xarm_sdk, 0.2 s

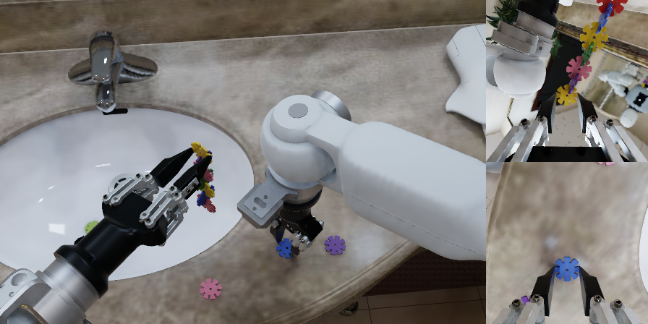R 512 -136 13, 1 0 -100, 75 66 1, 31. L 511 -13 279, 72 -70 0, 64 66 -39, 31. Camera 82 -33 963, 52 -4 -85, -8 -100 0
right.set_servo_cartesian([512.3, -135.7, 12.6, 179.7, 0.1, 131.3])
right.set_gripper_position(256)
left.set_servo_cartesian([510.5, -12.8, 278.9, -90.4, 67.1, -134.6])
left.set_gripper_position(256)

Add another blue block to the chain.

right.set_servo_cartesian([511.8, -136.1, 13.3, 179.5, 0.2, 131.5])
right.set_gripper_position(142)
left.set_gripper_position(146)
